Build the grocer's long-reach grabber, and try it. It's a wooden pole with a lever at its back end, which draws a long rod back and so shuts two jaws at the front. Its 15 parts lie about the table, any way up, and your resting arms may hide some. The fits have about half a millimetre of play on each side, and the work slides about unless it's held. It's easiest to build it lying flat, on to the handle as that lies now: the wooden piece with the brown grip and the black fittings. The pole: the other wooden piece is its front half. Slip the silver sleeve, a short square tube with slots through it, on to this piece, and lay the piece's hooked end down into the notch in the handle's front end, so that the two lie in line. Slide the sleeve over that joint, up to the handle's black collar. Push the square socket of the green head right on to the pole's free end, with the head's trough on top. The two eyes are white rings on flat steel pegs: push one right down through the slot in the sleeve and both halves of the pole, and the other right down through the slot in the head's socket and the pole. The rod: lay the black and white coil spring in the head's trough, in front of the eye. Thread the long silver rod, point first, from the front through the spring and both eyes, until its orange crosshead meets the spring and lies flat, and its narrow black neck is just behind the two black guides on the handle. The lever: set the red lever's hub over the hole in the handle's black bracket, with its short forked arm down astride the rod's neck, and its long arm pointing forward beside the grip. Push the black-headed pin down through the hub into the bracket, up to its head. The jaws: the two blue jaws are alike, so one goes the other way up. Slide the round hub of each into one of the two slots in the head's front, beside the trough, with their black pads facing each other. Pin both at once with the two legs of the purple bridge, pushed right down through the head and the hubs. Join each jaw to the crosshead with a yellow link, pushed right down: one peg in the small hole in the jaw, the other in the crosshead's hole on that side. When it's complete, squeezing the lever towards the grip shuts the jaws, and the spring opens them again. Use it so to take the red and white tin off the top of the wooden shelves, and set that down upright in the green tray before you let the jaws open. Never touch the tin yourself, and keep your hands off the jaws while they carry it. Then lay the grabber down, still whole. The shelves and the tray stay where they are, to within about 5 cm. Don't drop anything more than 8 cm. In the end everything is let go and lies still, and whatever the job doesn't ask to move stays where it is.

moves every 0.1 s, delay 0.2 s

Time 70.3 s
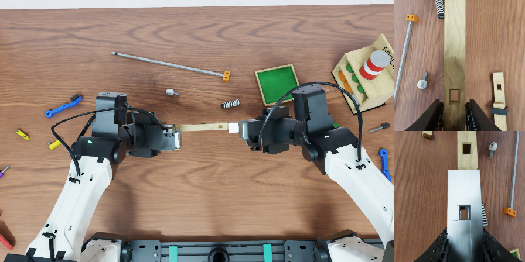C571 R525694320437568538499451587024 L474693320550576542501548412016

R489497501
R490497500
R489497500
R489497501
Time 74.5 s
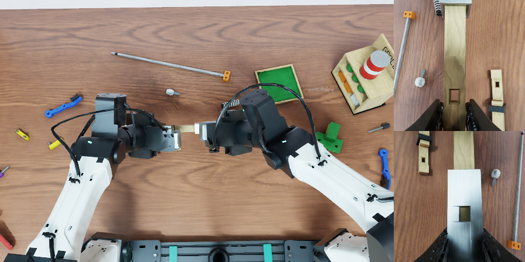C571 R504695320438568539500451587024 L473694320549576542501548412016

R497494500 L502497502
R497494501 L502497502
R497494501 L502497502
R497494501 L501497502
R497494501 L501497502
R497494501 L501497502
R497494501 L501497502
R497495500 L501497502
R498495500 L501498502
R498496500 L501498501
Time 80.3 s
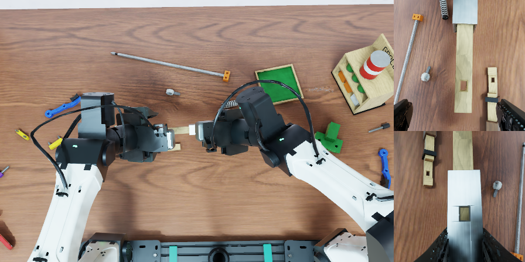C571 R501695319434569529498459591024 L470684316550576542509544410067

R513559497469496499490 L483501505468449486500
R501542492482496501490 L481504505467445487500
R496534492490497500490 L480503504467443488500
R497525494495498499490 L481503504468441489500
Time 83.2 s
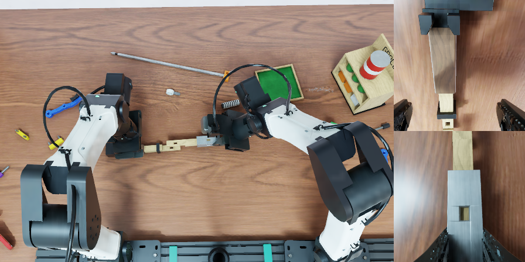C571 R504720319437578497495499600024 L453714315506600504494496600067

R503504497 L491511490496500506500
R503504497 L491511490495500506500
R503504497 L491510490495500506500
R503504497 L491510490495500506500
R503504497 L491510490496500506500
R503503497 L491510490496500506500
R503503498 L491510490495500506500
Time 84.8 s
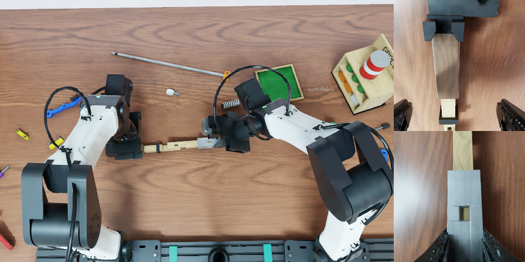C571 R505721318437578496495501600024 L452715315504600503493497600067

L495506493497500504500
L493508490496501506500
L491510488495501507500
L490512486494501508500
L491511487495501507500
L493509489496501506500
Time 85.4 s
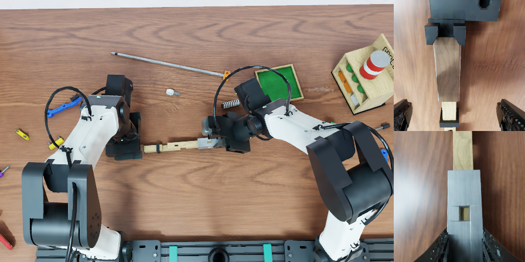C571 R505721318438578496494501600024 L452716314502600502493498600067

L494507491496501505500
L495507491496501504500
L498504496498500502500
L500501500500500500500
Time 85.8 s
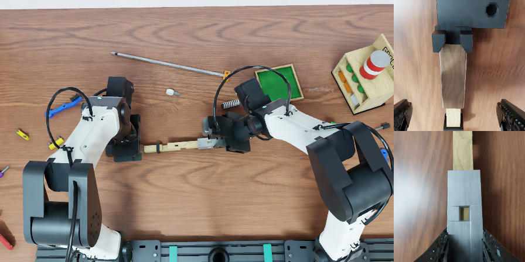C571 R505721318438578496494501600024 L451716313501600501493499600067

hold
hold
L499501498
L499501498
L499501498
L499501498
L499501498
L499501498
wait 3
L499511493497501501500
L498520487494501503500
L499519488494501503500
L499521492496501503500
L498520497499501503500
L498517496498501503500
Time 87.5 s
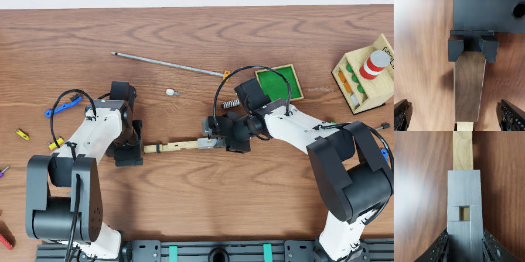C571 R505721318438578496494501600024 L451721311500600497494503600067

L497515495498501503500
L497514497
L497512497
L497510496498500503500
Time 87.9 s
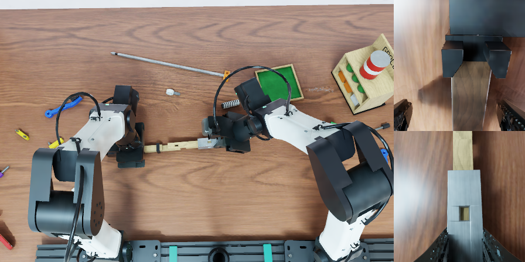C571 R505721318438578496494501600024 L452726310500600498495502600067

L497508496498500502500
L497508496498500502500
L498502503500500501500
L498496509503499500500
L498496509503499500500
L498497509503499500500
L499497509503499500500
L499497509503500500500
L499497509503500500500
L499497509503500500500
L500497509503500500500
L500497508
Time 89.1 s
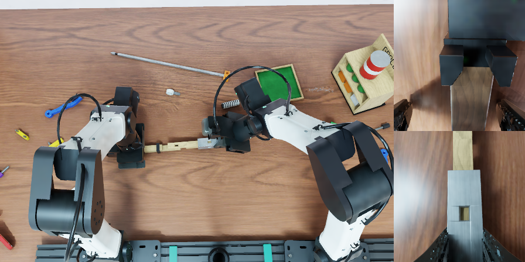C571 R505721318438578496494501600024 L451726311499600498495502600067

L500497507
L499497507
L499497507
L500497507
L500497507
L500497507
L499497507
L499497507
L500497506
L500497506
L500497506
L499497506
L499497506
L500497506
L500497506
L499497505
L499498505
L499498504
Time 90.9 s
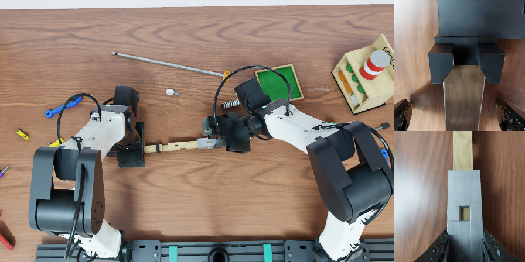C571 R505721318438578496494501600024 L452726311499600499495501600067

L500498504501500500460
L500498504501500500460
L499498504501500500460
L499498504501500500472
L499498503501500500479
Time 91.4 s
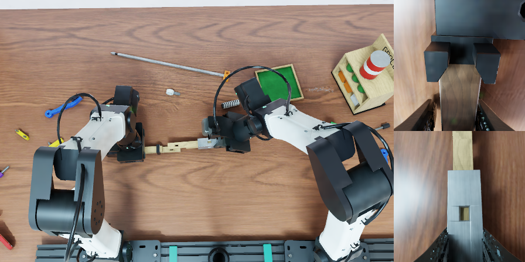C571 R505721318438578496494501600024 L452726312499600499495501600022

L499498503501500500479
L499498503501500500479
R499502500 L499498503
R498503500 L499498503
R496506500 L499498503
R495508500 L500498503
R496507499 L500498503
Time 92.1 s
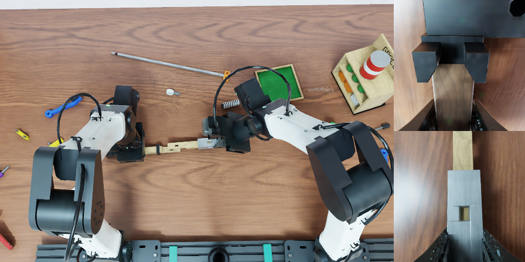C571 R505722318438578496494501600024 L452726312499600499495501600022

R495507498 L500499502
R495508497500501500490 L499499502
R495508497
R497508495
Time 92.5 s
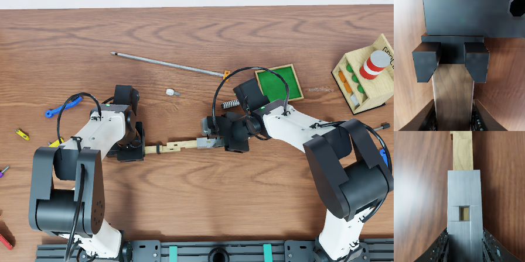C571 R504723319437578497494499600024 L452726312500600500495500600022

R499508493
R500507493
R500506493
R500506493
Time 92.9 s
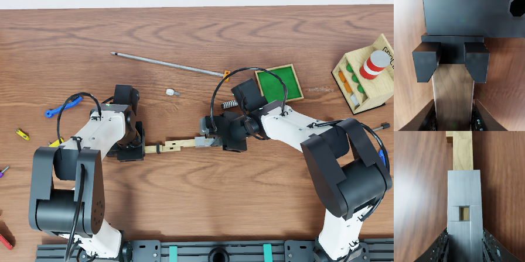C571 R503724319437578498495498600024 L452725312500600500495500600022

R500506493
R500506493
R500505494
R500504497
R501503498
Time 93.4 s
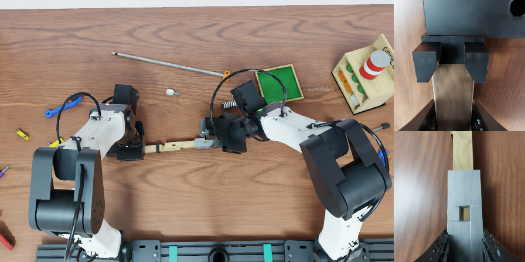C571 R503724318437578497495499600024 L451725313500600500494500600022

R501502499
R501502499
R501502499
R501502499
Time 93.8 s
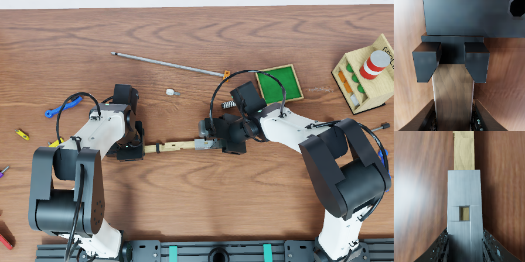C571 R503725318437578497495500600024 L451725313499600500495500600022

R501502499
R501502499
R501502499
R501502499
R501501499
R501501499
hold
R501501499
R501501499
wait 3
R500501499499500500508
R499501500
R496501500
R493501500
R491501501
R489500501
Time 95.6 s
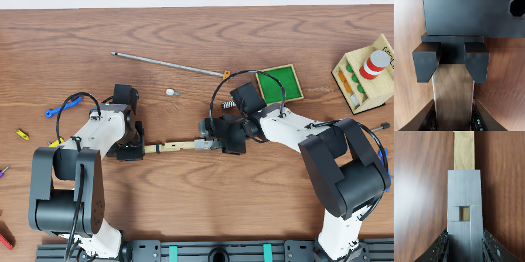C571 R502725318437578497496501600024 L451725313499600500495500600022

R487500502
R486500502
R487500503
R488499504
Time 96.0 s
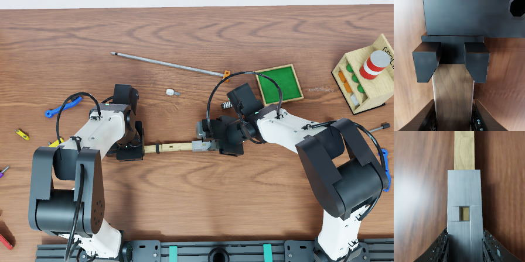C571 R500725317437578496495501600024 L451725313499600500495500600022

R487499504
R487499505
R487499505
R487499505
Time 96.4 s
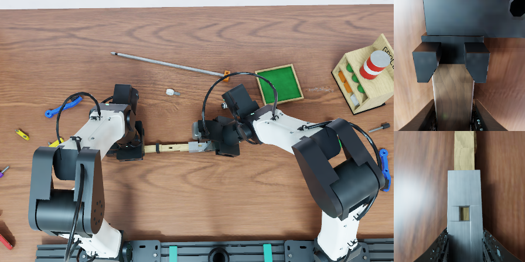C571 R498725316437578496495502600024 L451725313499600500495500600022

R488499505
R488499505
R489499505
R491499505
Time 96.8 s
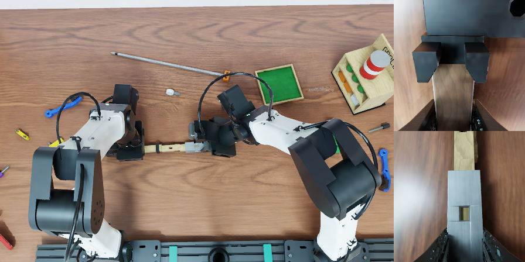C571 R495725316437578496495502600024 L451725313499600500495500600022

R492499506
R493499506
R493499506
R494499505
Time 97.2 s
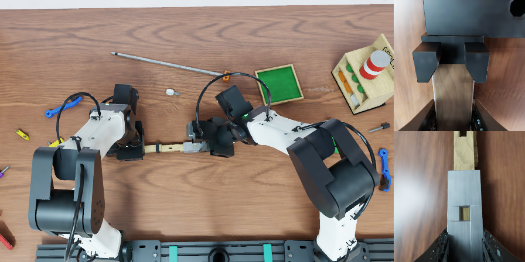C571 R495725316437578496496502600024 L451725313499600500495500600022

R494499506
R496499505
R497499505
R497499505
R497499505
R497499505
R498499504
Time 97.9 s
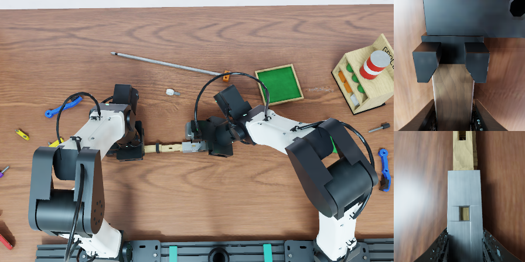C571 R494725316437578495495502600024 L451725313499600500495500600022

R499499504
R499499503
R499499503
R499499503
R500499503
R500499503
R500499503
R500499503
R500499503
R500499503
R500499503
R500499502
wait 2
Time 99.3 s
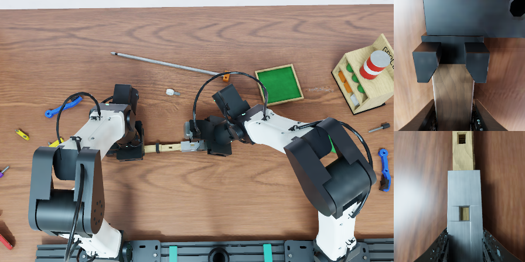C571 R493725317437578496495501600024 L451725313499600500494500600022

R499499501501499501500
hold
R499499501
R499499500
hold
R499499500
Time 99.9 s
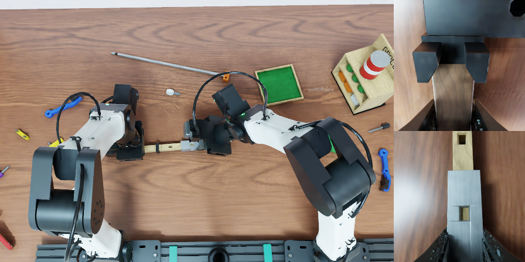C571 R493725318437578496495500600024 L451725313499600500494500600022

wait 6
R498499499
R498499499
R497499499
R497499499500499502500
R497499499
R497499498
R498499497
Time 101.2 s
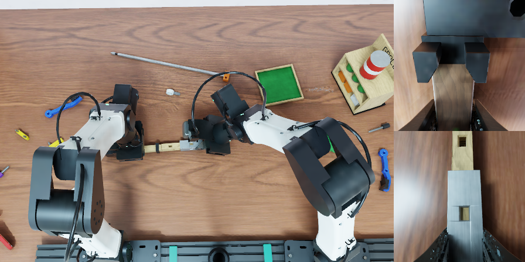C571 R492725318437578497495499600024 L451725313499600500494500600022

R498499497
R498499497
R498499497
R498499497
R499499497
R499499497
R499499497
R499499497
R499499497
R499499497
R499499497
R499499497
R499499498
R499499498
R499499498
R499499498
R499499498
R499499498
R499499498
R499499498
R499500498
hold
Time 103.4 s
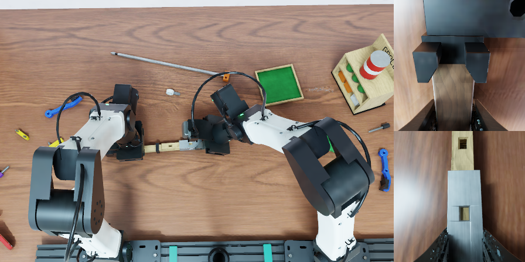C571 R492725318436577497494499600024 L451725313499600500494500600022

hold
hold
R500500501
R498500501
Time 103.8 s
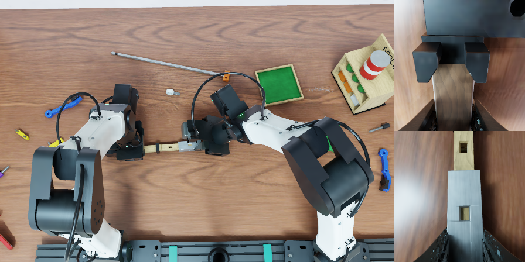C571 R491725317436576496493500600024 L451725313499600500495500600022

R495500501
R493500501
R492500501
R490499501
R489499501
R490499501
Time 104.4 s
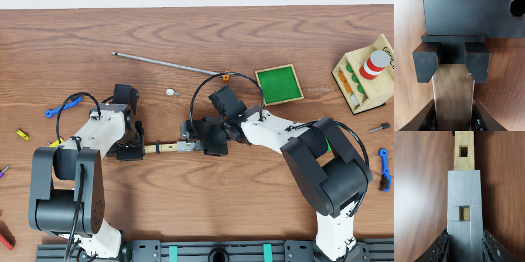C571 R489725317435576495494501600024 L451725313499600500495500600022

R490499502
R489499502
R490499502
R490499502
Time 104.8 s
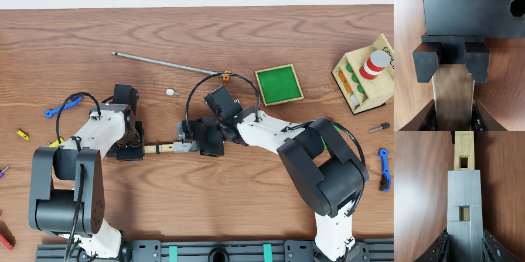C571 R487725316435576495494501600024 L451725312499600500495500600022

R489499502
R489499502
R489499501
R489499501
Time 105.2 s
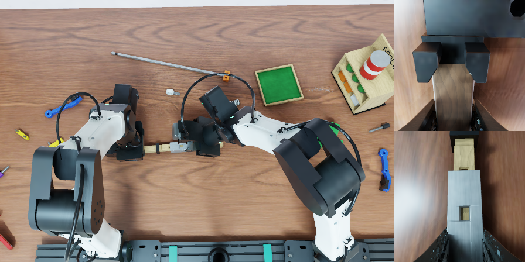C571 R484725316435576495494501600024 L451725312499600500495500600022

R490499501
R489499501
R489499501
R489499501
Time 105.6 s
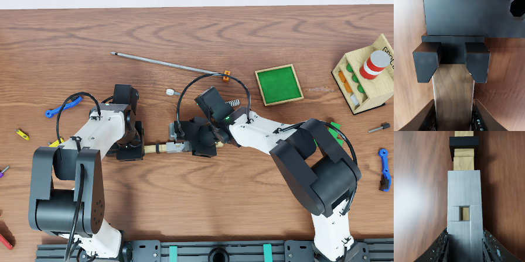C571 R482725316436576496494501600024 L451725313499600500495500600022

R489499501
R488499500
R489499500
R491499500
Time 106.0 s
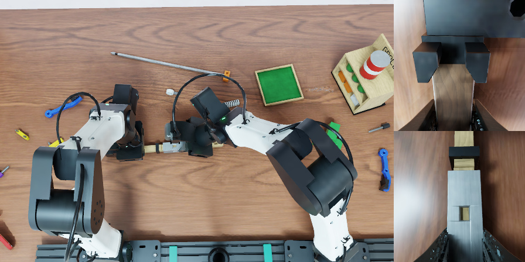C571 R480725316436576496494501600024 L451725313499600500495500600022

R491499500
R493499501
R494499501
R495499501
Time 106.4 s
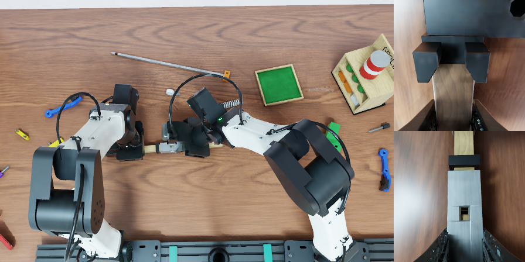C571 R478725316436576496494501600024 L451725313499600500494500600022

R496499501
R496499501
R496499501
R496499501
R496499501
R497499501
R498499501
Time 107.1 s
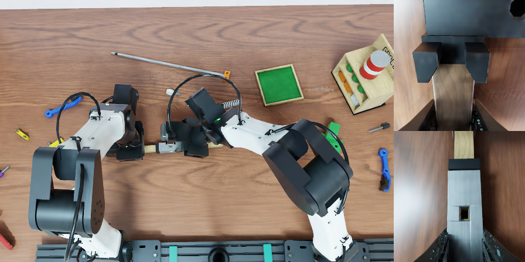C571 R477725316436576496494500600024 L451725313499600500494500600022

R498499501
hold
L502500500
L502500499
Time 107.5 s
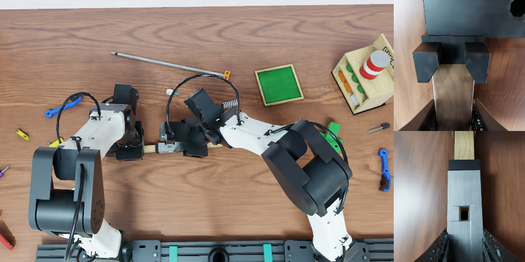C571 R477725316436577496494500600024 L451725313498600500494500600022

L502500499
R499499501500500499520 L502500499500500499520
R500499501500500499520 L502500499500500499520
R502500501500501499511 L501500499500500500516
R507502504
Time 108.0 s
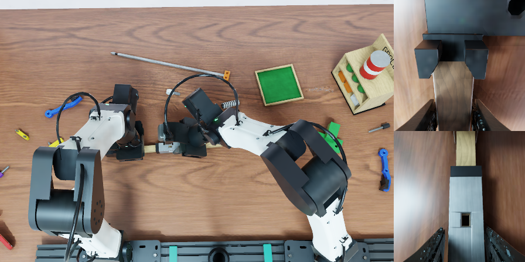C571 R475725315436577495492500600043 L452725313500600500494500600040

R508503505 L497500499
R508502505 L497500499
R510495507500503500500 L496500499
R512488508501503501500 L496500499
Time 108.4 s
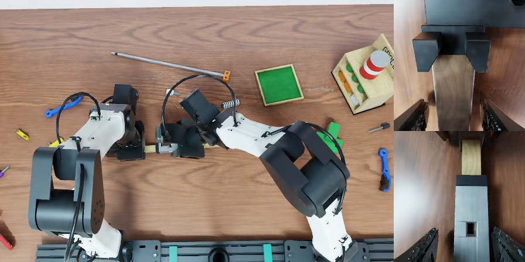C571 R475724315436577495492500600043 L452725313501600500494500600040

R516478508501503501500 L496500499
R520469509502503501500 L497500499
R529457509503507502500 L497498498499500503500
R538451510504511502500 L497496498
R559457501501524498500 L496488498
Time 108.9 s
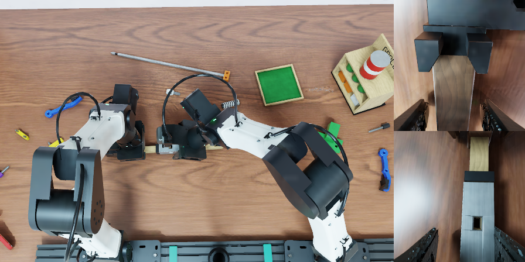C571 R477720313437577493492502600043 L452725313501600500494500600040

R574469493498535495500 L496480499
R586478489496545492500 L503469503503503503500
R590482491496550491500 L511462509506507504500
R593484492495554491500 L532467510511518507509
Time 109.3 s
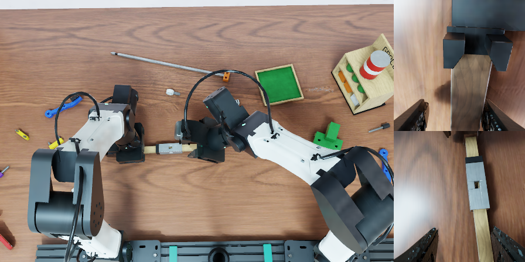C571 R494707308437578507515503599043 L452722310501600497494503600040

R595487490494556491500 L550475510514528511509
R596488489495557492500 L563482508516534514505
R595489489496557493500 L566485510519536515500
R595490488496557494500 L567485512521536516500
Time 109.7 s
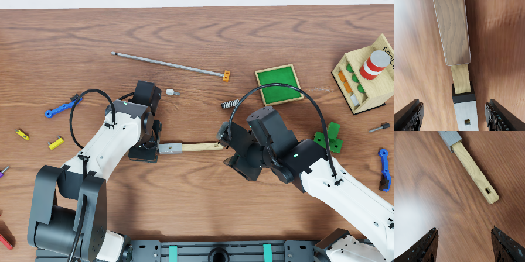C571 R521699301452583528560507580043 L469715310497600507522493597049

R595490487496556494500 L567484514522536517500
R594491485497556494500 L567485514522536518500
R593490483497555494500 L567489514522535519500
R591488482498554494500 L567489514523535518500
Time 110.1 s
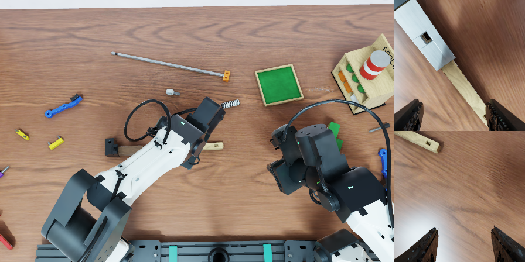C571 R548693294475588541593509537043 L495712311495595530561479577049

R590484482499552494500 L569488514524534518500
R588479481501550494500 L569487514525533518500
R587479477500548493500 L571487514525533518500
R584480474498545493500 L571487513526532518500
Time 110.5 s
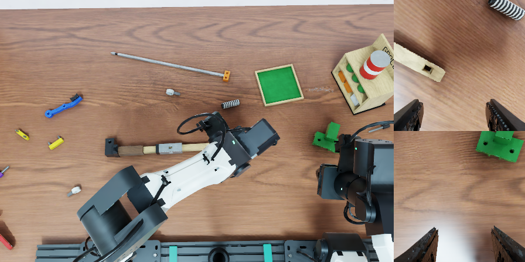C571 R577689287503590543597508477043 L521711313502586551587473542049

R582482472497543494500 L571487512526531518500
R580484469495543495500 L571487511527529518500
R579484467495543496500 L572488510527528518500
R566486471495535495500 L572489509527526517500
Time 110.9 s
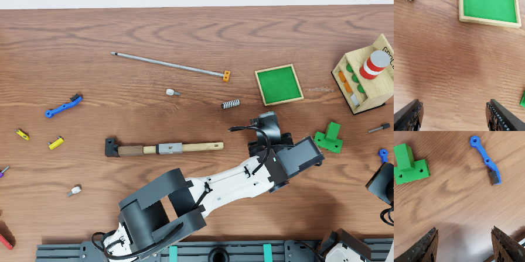C571 R603682279525591534572506431043 L547708315516573567597475504049

R552489474496530495500 L572490508527525517500
R531494479496520495500 L564495508525522517500
R519494482497513494500 L556500509522518516500
R512495485498509495500 L536511512516512514500
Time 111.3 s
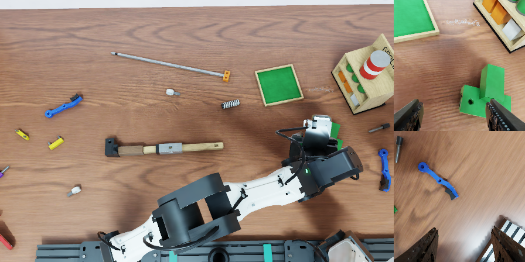C571 R619680275532592522550503414043 L574706317533556576594483471049

R510496486498508495500 L521518515510507512500
R510496486498507495500 L508517513507503509500
R509497486498507495500 L505512510505501506500
R509497487497507495500 L503505508504500504500
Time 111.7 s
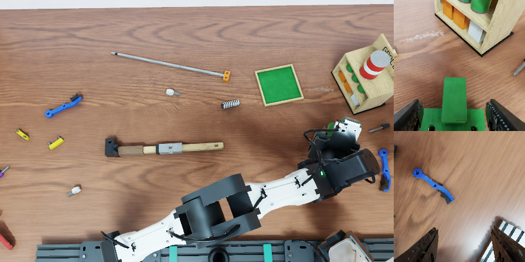C571 R620679274533592522549503413043 L584710320537551577591496459049

R509497487497507496500 L502501507503499503500
R509497487497506496500 L500501507503499502500
R509497487498506496500 L499502507503499502500
R508497487498506496500 L499503506502499503500
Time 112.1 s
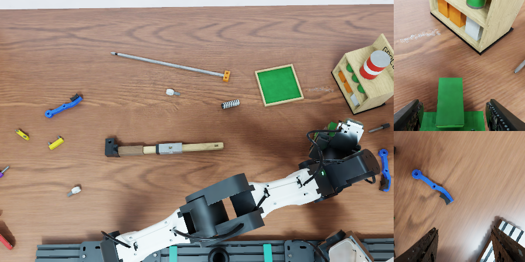C571 R620679274534592521548503412043 L585711320538551577591497458049

R508497487498506496500 L498504506502498503500
R508497487498505496500 L498504506502498503500
R508497487498505496500 L498504506502498503500
R508497488498505496500 L498504506502499503500
R507497488498505496500 L498504506502498503500
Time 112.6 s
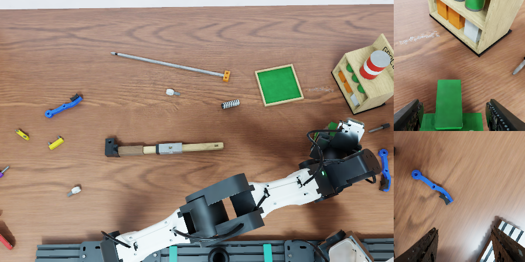C571 R620679274534592521547503412043 L586710320538550577590497457049

R507497488498505496500 L498504506502498503500
R507497488498505496500 L498504506502498503500
R507497488498505496500 L498504506502498503500
R507497488498505496500 L498504506502498503500
R506497490498504496500 L497504505502498503500
R504498493498503496500 L496502505502499502500
R502499495498502498500 L497500504
